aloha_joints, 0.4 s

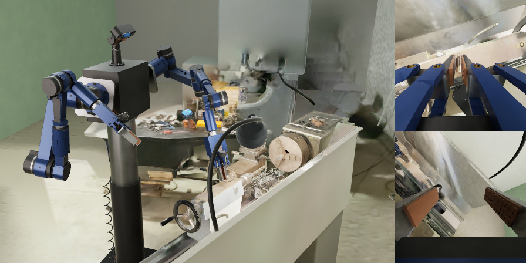R joints 85 -88 -153 76 118 -35, 316 -500 248, 78 2 -62, 32 -87 38, 75. L joints -7 109 -23 85 -57 157, 519 -142 -11, 34 -26 -91, -61 -79 -1, 9. Camera 938 -1614 750, -32 88 -34, 94 34 0
[-0.128, 1.909, -0.406, 1.491, -0.998, 2.747, 0.12, 1.485, -1.536, -2.677, 1.330, 2.065, -0.618, 0.99]

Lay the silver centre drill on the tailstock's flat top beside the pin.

[-0.092, 1.932, -0.387, 1.519, -0.978, 2.743, 0.05, 1.485, -1.536, -2.677, 1.330, 2.065, -0.618, 0.99]
